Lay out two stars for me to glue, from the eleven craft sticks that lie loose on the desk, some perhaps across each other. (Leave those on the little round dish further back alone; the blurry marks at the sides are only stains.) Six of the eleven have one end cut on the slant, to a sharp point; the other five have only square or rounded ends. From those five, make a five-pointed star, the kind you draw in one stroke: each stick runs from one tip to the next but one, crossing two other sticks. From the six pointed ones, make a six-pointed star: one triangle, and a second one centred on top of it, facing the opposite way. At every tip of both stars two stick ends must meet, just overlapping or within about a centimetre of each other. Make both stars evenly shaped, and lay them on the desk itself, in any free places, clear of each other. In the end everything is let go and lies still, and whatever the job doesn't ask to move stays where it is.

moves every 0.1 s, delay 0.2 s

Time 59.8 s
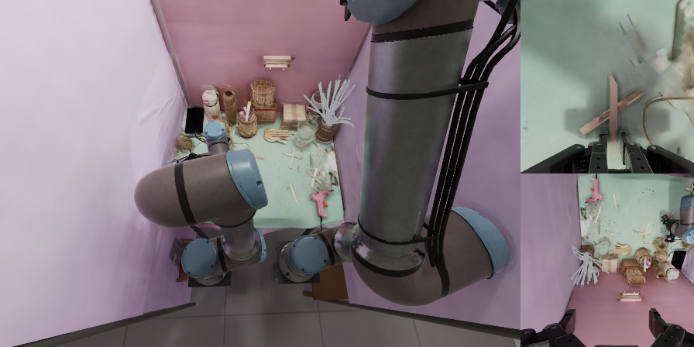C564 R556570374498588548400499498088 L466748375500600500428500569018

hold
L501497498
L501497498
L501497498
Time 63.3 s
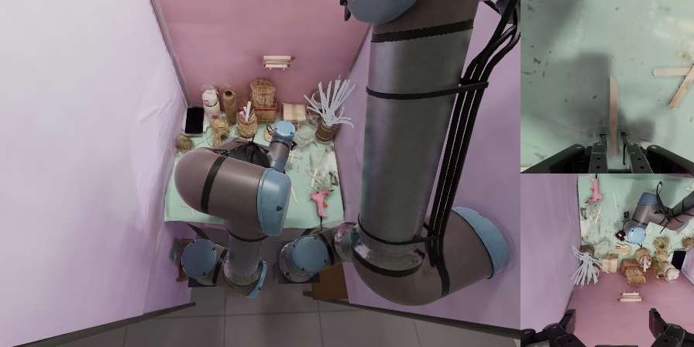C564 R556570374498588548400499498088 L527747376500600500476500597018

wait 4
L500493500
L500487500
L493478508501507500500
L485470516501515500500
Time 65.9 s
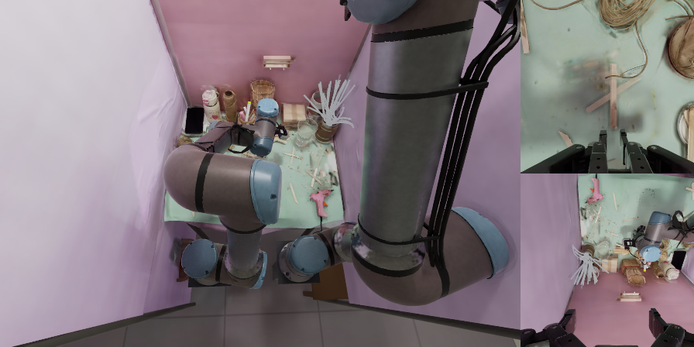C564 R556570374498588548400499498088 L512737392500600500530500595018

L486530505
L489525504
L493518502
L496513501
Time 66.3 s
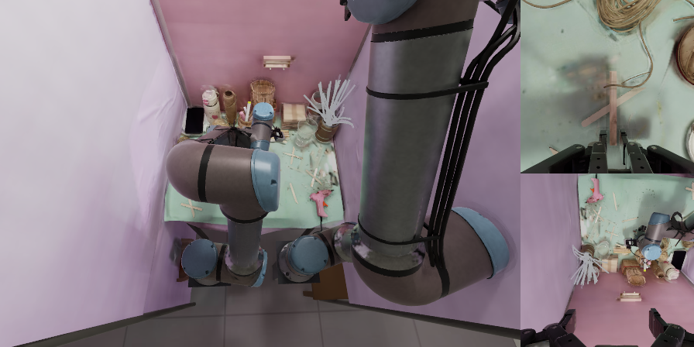C564 R556570374498588548400499498088 L508744394500600500529500596018

L498508500
L499505500
L499503499500499500491
L499502499500499500491
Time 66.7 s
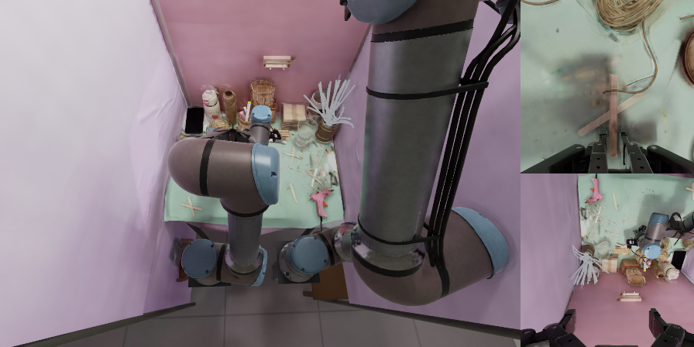C564 R556570374498588548400499498088 L507748394500600500529500596018

L500501499500499500491
hold
hold
hold
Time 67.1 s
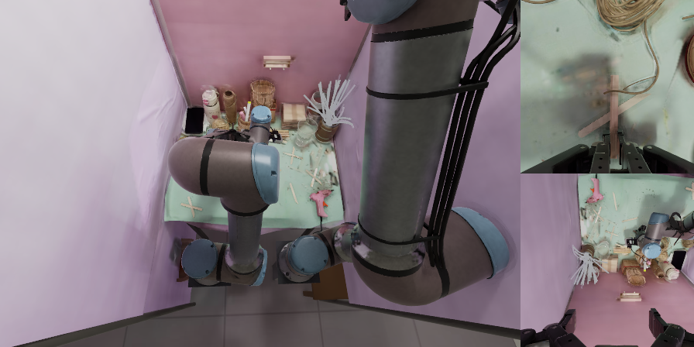C564 R556570374498588548400499498088 L507748394500600500529500596010

hold
L505499498
L510498496
L515496489
L519494483
L511485476500505500500
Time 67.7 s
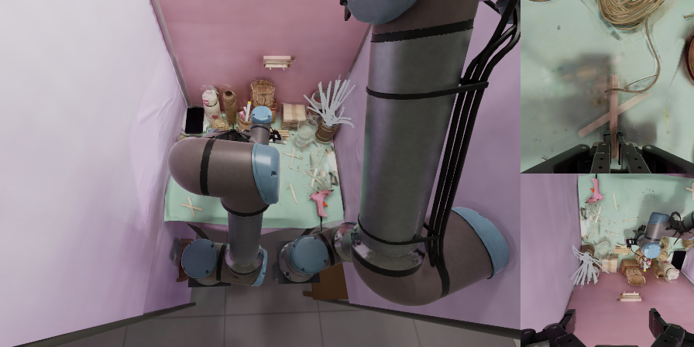C564 R556570374498588548400499498088 L508748393500600500528500596009

L502476471501510500500
L487473454501521500500
L474473438501531500500
L464480424500539500500
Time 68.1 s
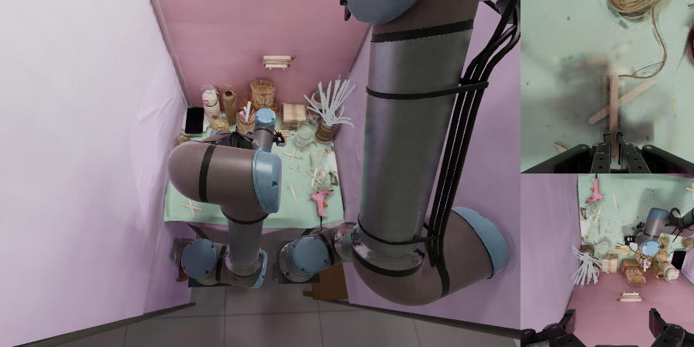C564 R556570374498588548400499498088 L510746388500600499532500595009

L458487415500544500500
L455493410500546500500
L454497408500548500500
L455502410501547500500
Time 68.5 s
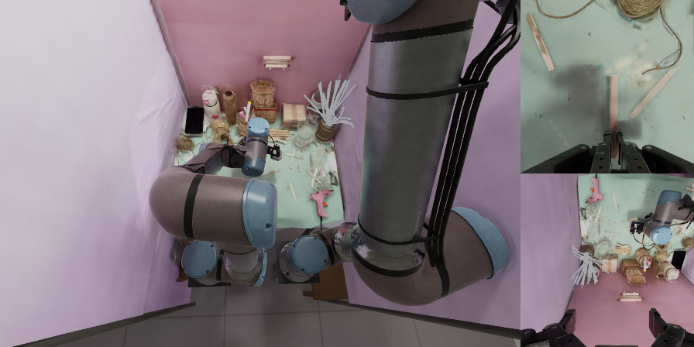C564 R556570374498588548400499498088 L503740371500600500558500582009

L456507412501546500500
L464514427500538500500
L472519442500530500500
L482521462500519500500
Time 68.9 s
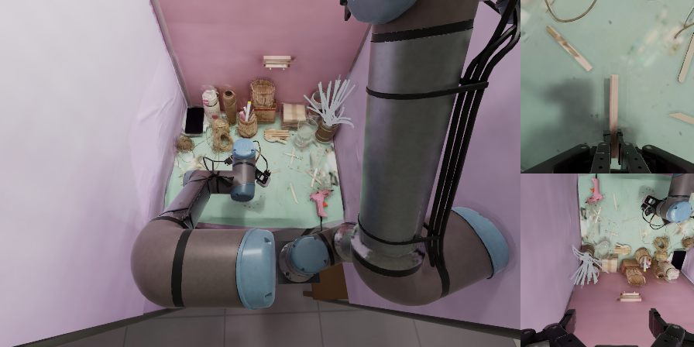C564 R556570374498588548400499498088 L491740350500600500584500554009

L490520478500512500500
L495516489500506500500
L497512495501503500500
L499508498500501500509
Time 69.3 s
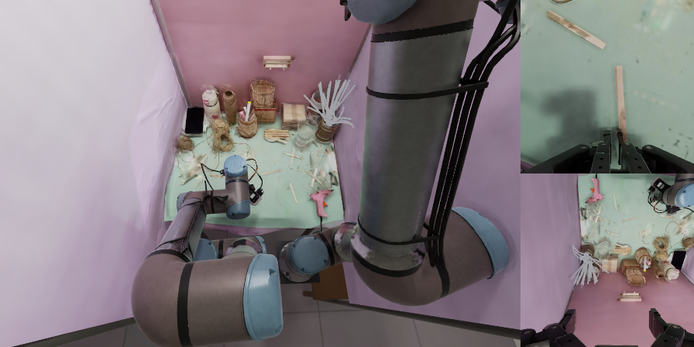C564 R556570374498588548400499498088 L486745339500600500593500536009

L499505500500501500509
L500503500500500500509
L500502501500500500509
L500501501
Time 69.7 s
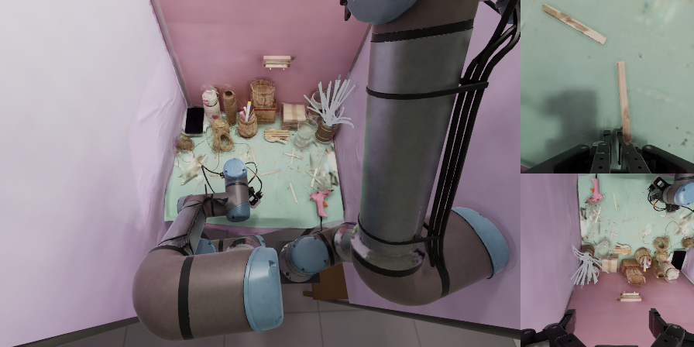C564 R556570374498588548400499498088 L486747338500600500594500534013

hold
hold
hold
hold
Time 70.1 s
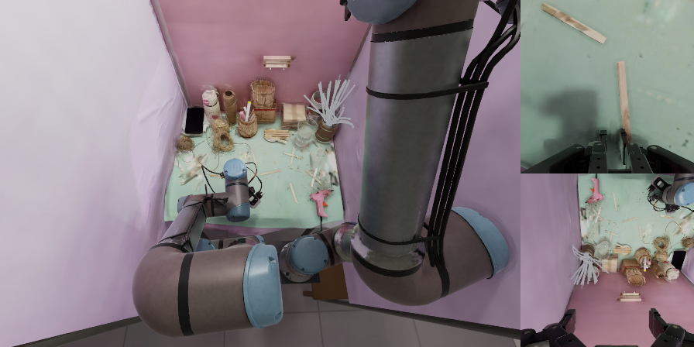C564 R556570374498588548400499498088 L486748338500600500594500535018

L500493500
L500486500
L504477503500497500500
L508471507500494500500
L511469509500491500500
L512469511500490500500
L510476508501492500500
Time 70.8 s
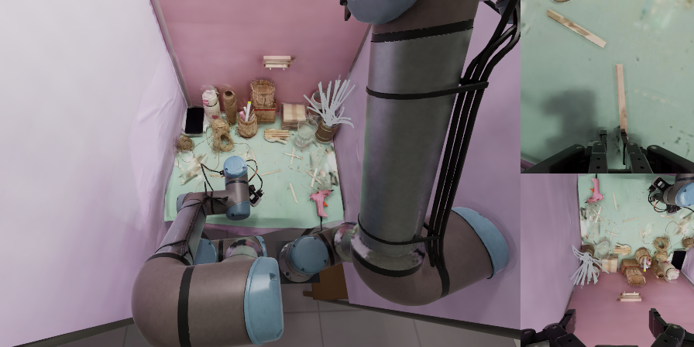C564 R556570374498588548400499498088 L487744338500600499593500537018

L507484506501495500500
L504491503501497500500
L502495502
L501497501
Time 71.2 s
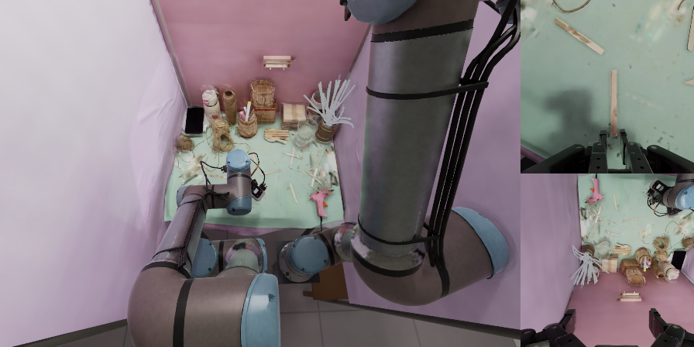C564 R556570374498588548400499498088 L489738341500600500590500543018

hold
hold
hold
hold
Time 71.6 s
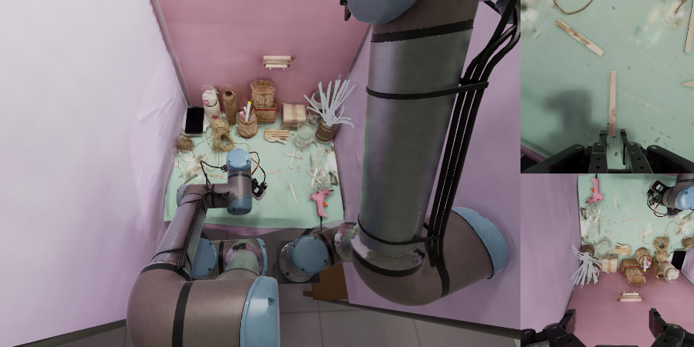C564 R556570374498588548400499498088 L489737341500600500590500544018

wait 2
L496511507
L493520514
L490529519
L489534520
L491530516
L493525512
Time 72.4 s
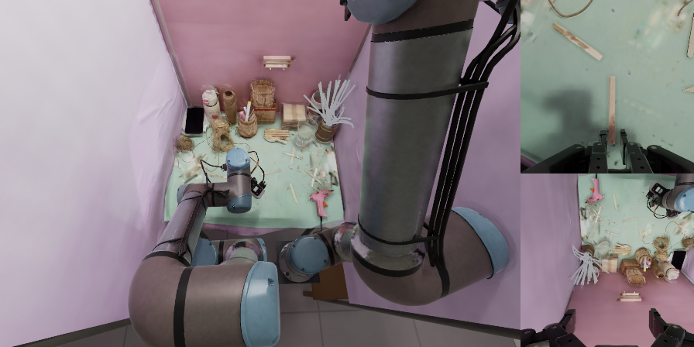C564 R556570374498588548400499498088 L488740344500600501590500544018

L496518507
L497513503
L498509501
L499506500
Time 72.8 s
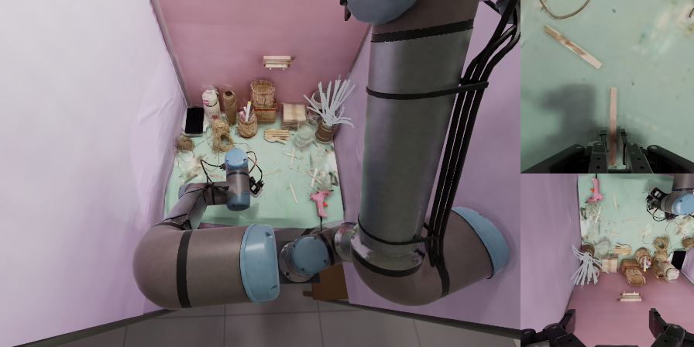C564 R556570374498588548400499498088 L486746347500600501590500544018

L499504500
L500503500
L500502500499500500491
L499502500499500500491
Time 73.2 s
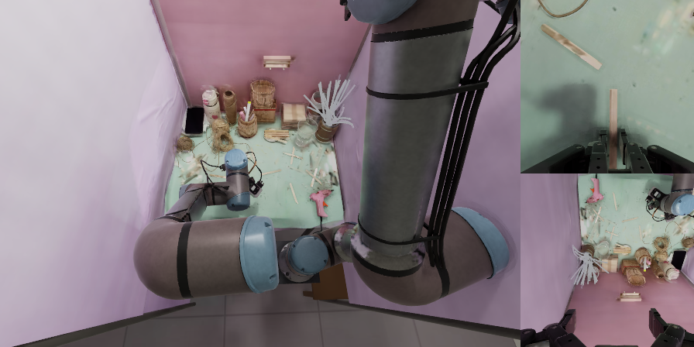C564 R556570374498588548400499498088 L486748348500600501590500544018

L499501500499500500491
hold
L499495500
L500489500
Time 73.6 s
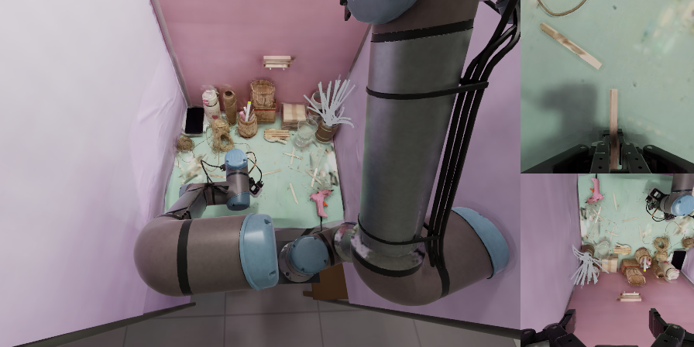C564 R556570374498588548400499498088 L486748347500600500590500544010

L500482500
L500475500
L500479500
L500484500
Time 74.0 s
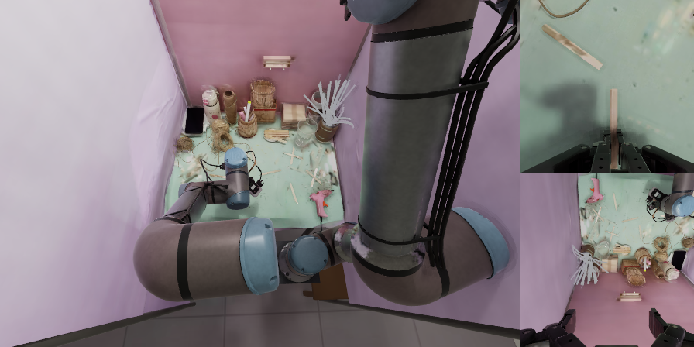C564 R556570374498588548400499498088 L486746347500600499590500544009

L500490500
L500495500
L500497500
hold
